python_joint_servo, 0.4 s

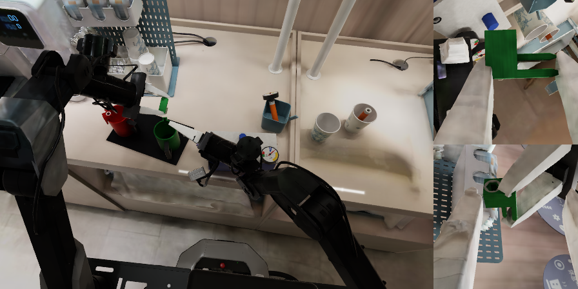R joints 45 151 -82 -83 28 -110, 391 168 209, 31 92 24, -43 -9 90, 46. L joints -1 123 -115 56 -43 -80, 436 205 233, 25 -70 -67, 87 -15 47, 39. Camera 69 30 762, 45 4 -89, 10 -100 0
right.servo_j([0.779, 2.629, -1.438, -1.452, 0.484, -1.912])
right.gripper.move(0.046)
left.servo_j([-0.014, 2.154, -2.001, 0.984, -0.742, -1.400])
left.gripper.move(0.039)

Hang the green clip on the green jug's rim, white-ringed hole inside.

left.servo_j([0.011, 2.125, -1.999, 1.009, -0.763, -1.502])
left.gripper.move(0.000)
